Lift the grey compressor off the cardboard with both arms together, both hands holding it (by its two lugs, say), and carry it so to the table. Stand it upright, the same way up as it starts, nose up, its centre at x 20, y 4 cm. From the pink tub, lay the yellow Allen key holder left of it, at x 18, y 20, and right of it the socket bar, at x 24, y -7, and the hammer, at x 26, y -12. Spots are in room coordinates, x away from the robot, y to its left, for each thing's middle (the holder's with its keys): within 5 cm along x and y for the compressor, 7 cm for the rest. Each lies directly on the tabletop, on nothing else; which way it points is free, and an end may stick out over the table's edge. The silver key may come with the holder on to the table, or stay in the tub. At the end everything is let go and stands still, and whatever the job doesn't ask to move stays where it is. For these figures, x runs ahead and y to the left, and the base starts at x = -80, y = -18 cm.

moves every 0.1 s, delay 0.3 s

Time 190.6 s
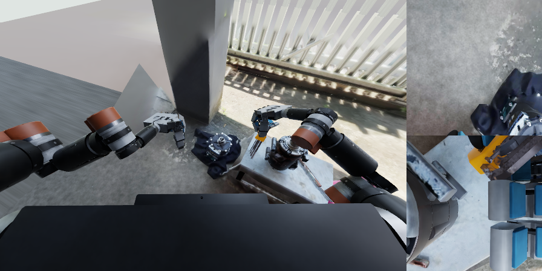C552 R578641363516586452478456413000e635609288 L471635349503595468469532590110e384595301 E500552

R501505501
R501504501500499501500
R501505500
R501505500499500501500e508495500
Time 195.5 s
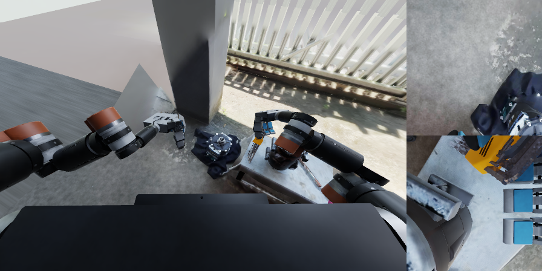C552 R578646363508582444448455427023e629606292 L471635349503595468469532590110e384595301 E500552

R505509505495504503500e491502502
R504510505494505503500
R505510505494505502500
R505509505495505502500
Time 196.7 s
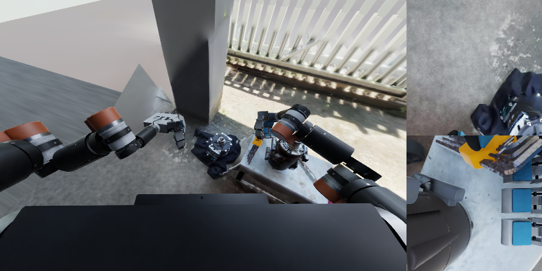C552 R584657368491571430441439447018e624605295 L471635349503595468469532590110e384595301 E500552

R502505502499502500500
R502505501498502500500
R501504501
R501503501500501500500
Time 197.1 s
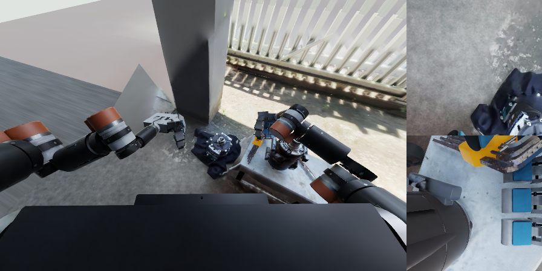C552 R584659369488569429440438450018e621605295 L471635349503595468469532590110e384595301 E500552

R501504500499502500500
R501504500
R501503501
R502504501500501500500
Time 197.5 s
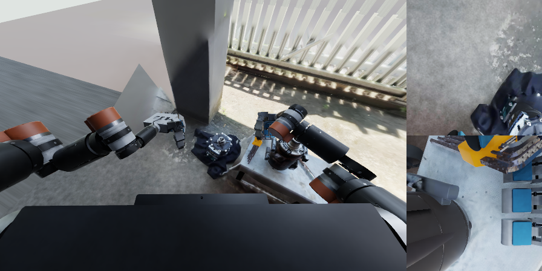C552 R585660369486568428439437452018e621605295 L471635349503595468469532590110e384595301 E500552

R501503501e494503499
R501502500499501500500e493503499
R500503500
R500503501
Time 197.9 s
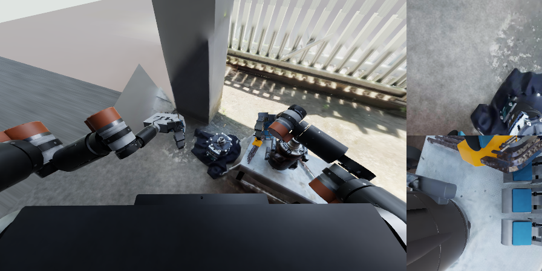C552 R586662369486567427438437454018e620605295 L471635349503595468469532590110e384595301 E500552

R501502500500501500500
R501502500
R501503500500501499500
R501503500
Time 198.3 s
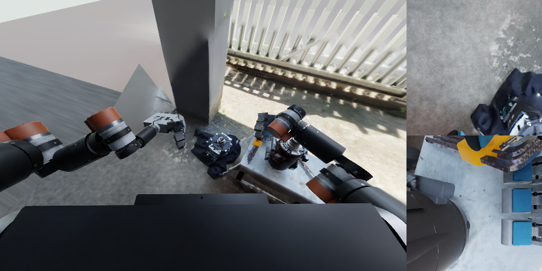C552 R586662369484567427438436455018e618606295 L471635349503595468469532590110e384595301 E500552

R501503500
R501502500500501500500
R501503500
R501503500500501500500
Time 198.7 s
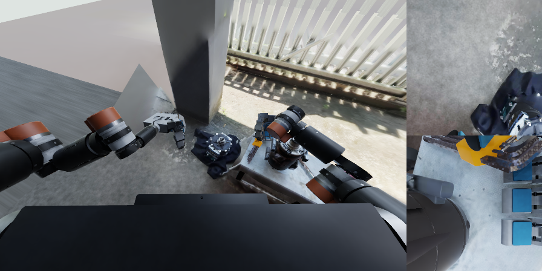C552 R586663370484567427437437456018e618606295 L471635349503595468469532590110e384595301 E500552

hold
hold
hold
hold
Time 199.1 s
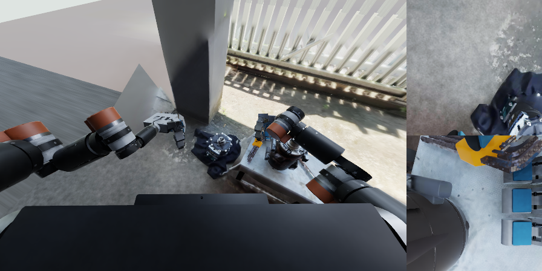C552 R586664370483567428436437456018e618606295 L471635349503595468469532590110e384595301 E500552

hold
R501502500
R502503500
R504503499
R505503499
R503500498500503500510
R500497497501505500509
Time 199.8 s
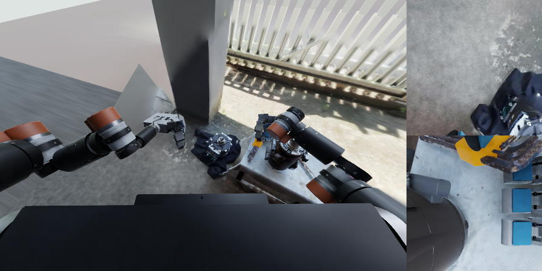C552 R587665369483567428436437457018e618606294 L471635349503595468469532590110e384595301 E500552

R499496497501504499513
R498496496501504499510
R497496496501505500513
R498496495500504500510
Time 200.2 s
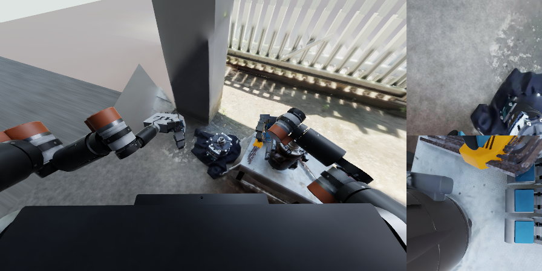C552 R588664368480567429434437459030e619608293 L471635349503595468469532590110e384595301 E500552

R498496496501504499514
R497496496501504499510
R496496495500503499514
R497495496501504499511
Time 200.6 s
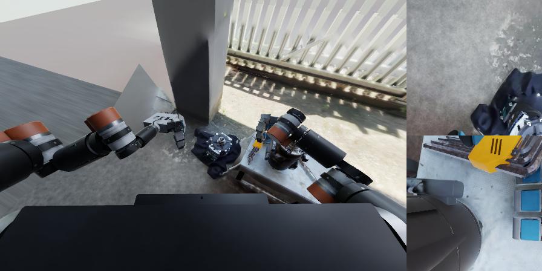C552 R587662367475568431430438463048e619609292 L471635349503595468469532590110e384595301 E500552

R497495496501503499516
R497495495500502499513
R497494496500503500517
R497494496500503500512
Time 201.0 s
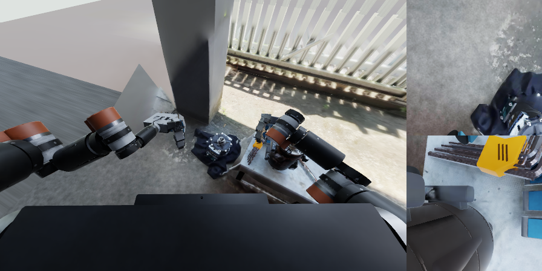C552 R586660365472570434427440467067e618609292 L471635349503595468469532590110e384595301 E500552

R498495497500502499516
R499495497501502499512
R499494497501502500516
R499495497500502500512
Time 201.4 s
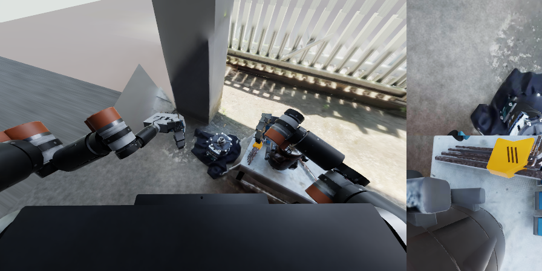C552 R585657363470570435425440470090e618609292 L471635349503595468469532590110e384595301 E500552

R501496500500501500512
R502497502500500500508
R502498503500501500507
R502500503
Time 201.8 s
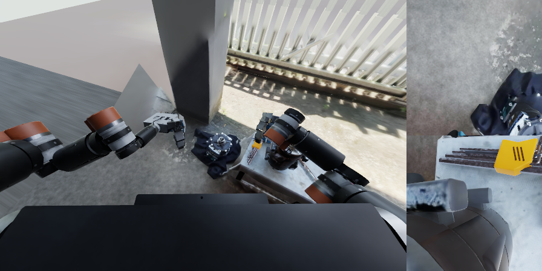C552 R585655362469570436424441472111e617609292 L471635349503595468469532590110e384595301 E500552

R502500502
R501500502
R501500502
R502500502
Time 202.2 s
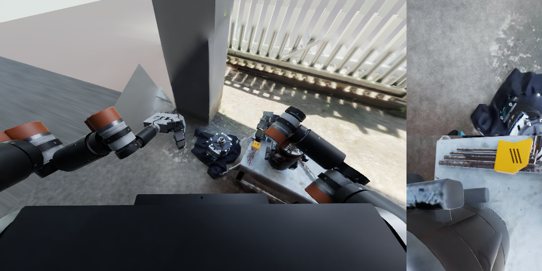C552 R586654363468570436424441473118e617609293 L471635349503595468469532590110e384595301 E500552

R502500502
R502500502
hold
R501500501
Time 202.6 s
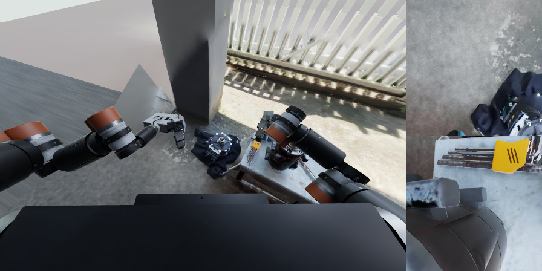C552 R586654363468570436424441473118e617608293 L471635349503595468469532590110e384595301 E500552

R501500502
R501500502
R502500502
R502500502
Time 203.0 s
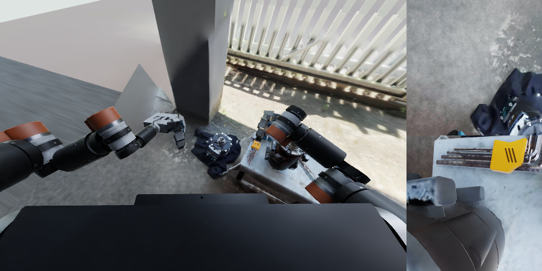C552 R587654364468570436424441473118e618608293 L471635349503595468469532590110e384595301 E500552

hold
hold
hold
hold
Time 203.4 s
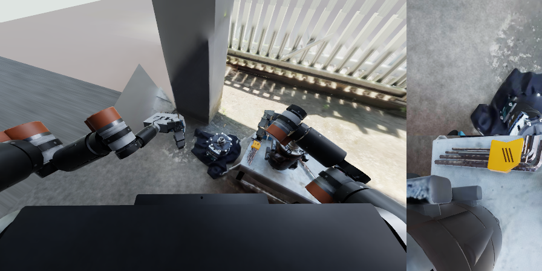C552 R587654365468570436424441473118e618607294 L471635349503595468469532590110e384595301 E500552

R502495502
R504490504
R504490505
R504490505500500500496
R504489505
R505489505
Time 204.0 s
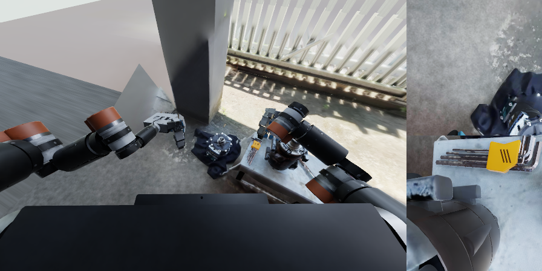C552 R588651366468570436424441472118e618606295 L471635349503595468469532590110e384595301 E500552

R505489505
R505488505
R505488505
R503493504
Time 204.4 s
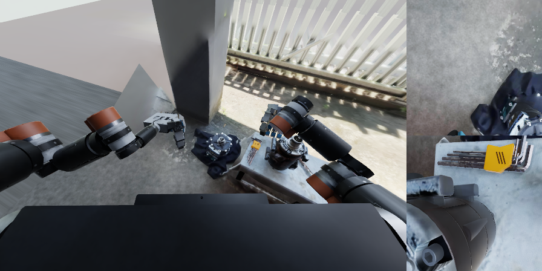C552 R590646368468570436424441472116e619603297 L471635349503595468469532590110e384595301 E500552

R502493504e496499502
R504490504e496498503
R503490504
R502495503
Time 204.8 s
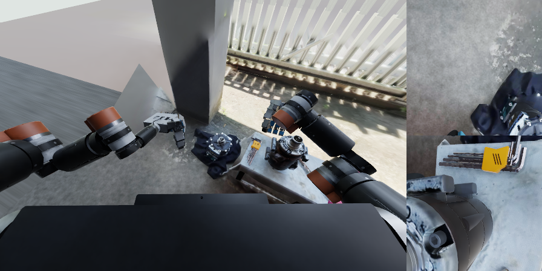C552 R592642370468570436424441473116e619600299 L471635349503595468469532590110e384595301 E500552

hold
hold
hold
R503500501502500499500e502503498
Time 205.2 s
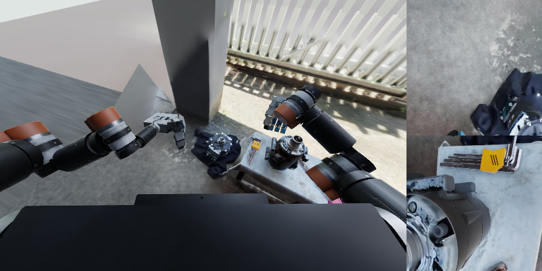C552 R594639371468570436424441473116e618599300 L471635349503595468469532590110e384595301 E500552

R515499505505502498500e506507495
R530499509508504495500e511512492
R543496511511505493500e515515488
R554492510513506491500e518518484
R562488507515508489500e520519481
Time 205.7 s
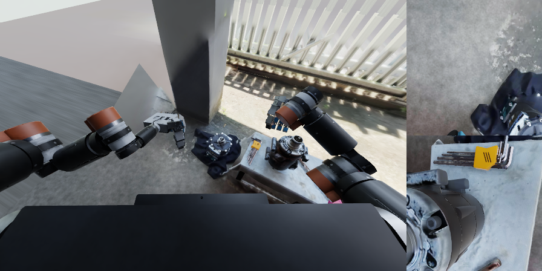C552 R598638373469575441422445471116e620601298 L471635349503595468469532590110e384595301 E500552

R565483503515508487500e521519479
R565479497514509487500e520517479
R561476492513509487500e519515479
R553478490511507488500e516512481
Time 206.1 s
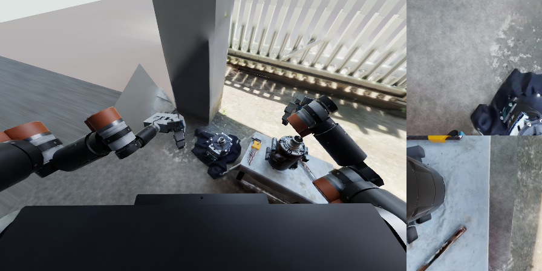C552 R623633377478590462411465469116e628609291 L471635349503595468469532590110e384595301 E500552

R540482490508506491500e512509485
R523489493505504495500e507505491
R507497497e503503496
hold
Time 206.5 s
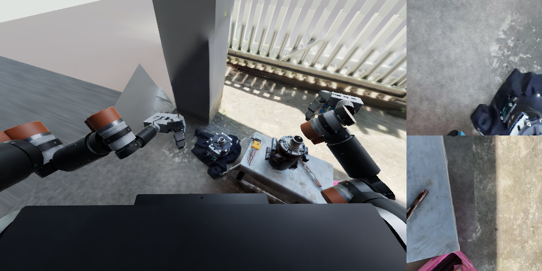C552 R648622374492598482404488476116e635614283 L471635349503595468469532590110e384595301 E500552

hold
hold
hold
B500495500
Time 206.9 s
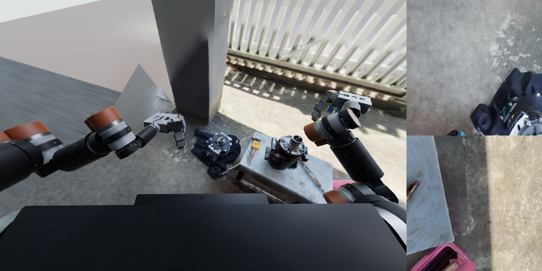C552 R652620373495599486403492478116e637615281 L471635349503595468469532590110e385595301 E500552

B500490500
B500486500
B500482500
B500480500
B500480500
B500479500
B500479500
B501479500
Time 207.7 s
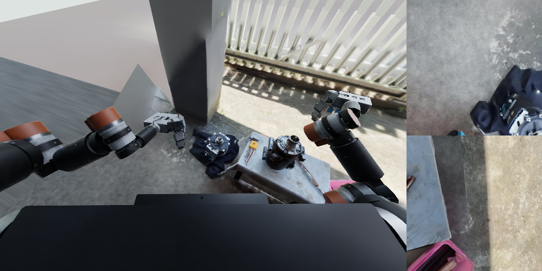C552 R647620375495599486403492477116e632615283 L466635350504595468468532589110e380595301 E500552

B501479500
B501479500
B500480500
B500480500
